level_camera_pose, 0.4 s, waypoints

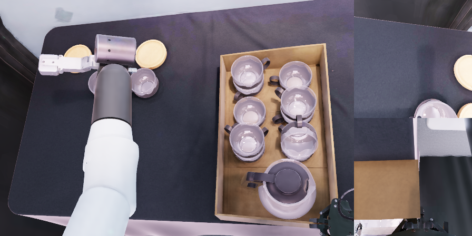R 83 792 76, -70 71 8, -12 0 -99, 3. L -422 831 434, -53 85 5, -4 -8 100, 4. Camera 875, -23 90 37, 97 25 0
R521698269430571508488500401003 L395708359447585505496492600004

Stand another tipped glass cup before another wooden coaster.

R521698269430571508488500401000 L394706359448585508502492600000
